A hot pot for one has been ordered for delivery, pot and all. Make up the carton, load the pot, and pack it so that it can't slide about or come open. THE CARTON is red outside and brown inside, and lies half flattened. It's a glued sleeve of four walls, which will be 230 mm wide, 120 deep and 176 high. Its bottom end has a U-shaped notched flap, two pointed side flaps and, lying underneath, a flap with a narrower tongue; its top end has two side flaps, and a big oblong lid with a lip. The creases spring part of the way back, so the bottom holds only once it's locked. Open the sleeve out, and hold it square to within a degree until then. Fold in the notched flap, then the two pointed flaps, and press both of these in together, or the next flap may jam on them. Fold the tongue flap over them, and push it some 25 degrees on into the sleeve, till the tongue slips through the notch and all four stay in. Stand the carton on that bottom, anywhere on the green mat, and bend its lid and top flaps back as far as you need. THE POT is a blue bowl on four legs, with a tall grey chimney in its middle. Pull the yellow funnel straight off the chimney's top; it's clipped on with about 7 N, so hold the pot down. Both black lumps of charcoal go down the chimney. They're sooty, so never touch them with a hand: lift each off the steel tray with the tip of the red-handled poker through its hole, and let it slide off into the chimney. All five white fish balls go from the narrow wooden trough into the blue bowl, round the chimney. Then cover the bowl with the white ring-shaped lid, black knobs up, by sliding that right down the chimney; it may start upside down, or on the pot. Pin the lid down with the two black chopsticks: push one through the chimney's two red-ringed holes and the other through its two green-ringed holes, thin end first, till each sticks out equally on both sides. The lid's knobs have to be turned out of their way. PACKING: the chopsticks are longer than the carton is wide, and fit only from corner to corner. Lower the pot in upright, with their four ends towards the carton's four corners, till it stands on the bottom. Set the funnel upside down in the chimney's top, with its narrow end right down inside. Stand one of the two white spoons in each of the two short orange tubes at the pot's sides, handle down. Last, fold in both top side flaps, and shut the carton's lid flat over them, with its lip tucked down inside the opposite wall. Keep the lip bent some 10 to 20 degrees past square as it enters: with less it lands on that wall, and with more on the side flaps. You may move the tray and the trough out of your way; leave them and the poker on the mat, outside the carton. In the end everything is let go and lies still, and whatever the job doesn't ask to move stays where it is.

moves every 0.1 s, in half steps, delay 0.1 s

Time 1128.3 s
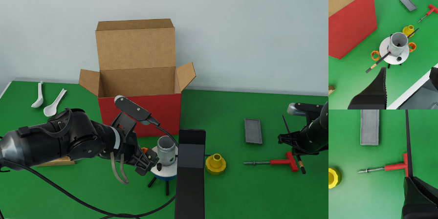C545 R590662369497594533599506491006 L487638356539579548574505433074

R452508423494500500495
R468510442
R468510444496498500495
R461510439496496500495
R455510433498494500495
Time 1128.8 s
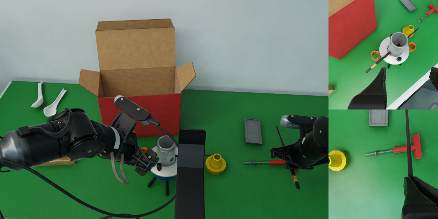C545 R582662357497594533600506493006 L487638356539579548574505433074

R451510429498490500495
R447510430500486498495
R451510437500486498495
R449510439502482500495
R444508440502476500495
